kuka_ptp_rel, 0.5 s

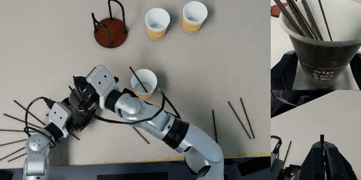R joints -65 -24 50 5 66 28 -8, 354 126 159, 52 82 -24, 82 -56 -13, 3. L joints -11 21 3 2 -10 10 -43, 328 124 41, 74 -63 -26, -65 -76 1, 61. Camera 65 -18 939, 32 0 -95, 1 -100 0

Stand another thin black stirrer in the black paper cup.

R: PTP_REL {A1 4.17, A2 -0.49, A3 2.35, A4 -1.06, A5 -3.72, A6 -3.94, A7 0.10}
R: GRIP(0.0)
L: GRIP(58.1)
